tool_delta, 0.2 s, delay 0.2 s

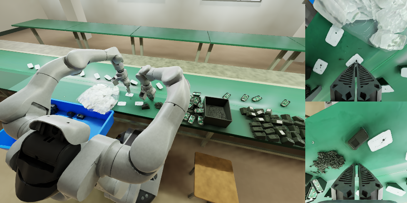R -2 734 752, 17 94 29, -85 -1 53, 11. L -213 725 834, 13 99 9, -53 0 85, 2. Camera 751, 0 71 70, 100 -1 0

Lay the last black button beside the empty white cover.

R500500500500500500489 L500499502500500500498
